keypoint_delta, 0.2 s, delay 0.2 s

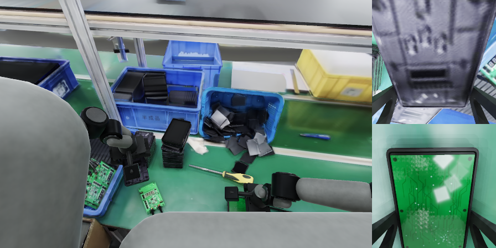R 224 678 242, -11 99 2, 14 0 99, 80. L -189 562 373, -5 99 14, -95 -1 -30, 80. Base. Camera 694, 0 71 70, 100 0 0

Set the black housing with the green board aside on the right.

R499496497504500541492500460 L501498500539501516460499492 B500500500
